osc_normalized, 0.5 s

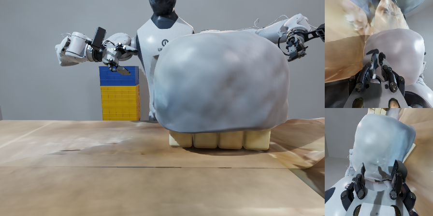R 381 -117 294, 29 93 -22, 31 -31 -90, 80. L 326 503 311, 71 -43 -55, 12 -70 71, 0. Camera 1112 11 269, -98 -3 -20, -3 100 0

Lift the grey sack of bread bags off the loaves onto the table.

[0.013, 0.258, -0.274, 0.322, 0.172, 0.140, -0.33, 0.011, -0.074, -0.400, -0.216, 0.209, -0.081, 1.00]
